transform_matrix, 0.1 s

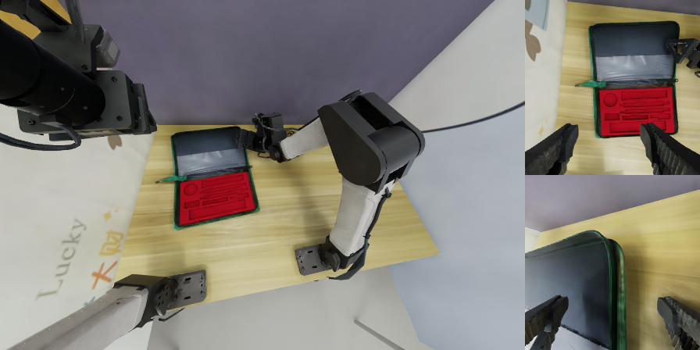R 464 -28 38, 63 56 -54, 16 -77 -62, 75. L 276 180 317, 46 1 -89, 1 -100 -1, 50. Camera 53 13 518, 44 -17 -88, -18 -98 9
right matrix: 0.761 0.157 0.630 0.464 -0.302 -0.773 0.558 -0.028 0.574 -0.615 -0.540 0.038; gripper: 0.075
left matrix: 0.887 0.009 0.461 0.276 0.002 -1.000 0.014 0.180 0.461 -0.012 -0.887 0.317; gripper: 0.050

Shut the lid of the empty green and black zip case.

right matrix: 0.759 0.158 0.632 0.465 -0.303 -0.774 0.557 -0.015 0.577 -0.614 -0.539 0.038; gripper: 0.076
left matrix: 0.887 0.009 0.461 0.276 0.002 -1.000 0.015 0.180 0.461 -0.012 -0.887 0.317
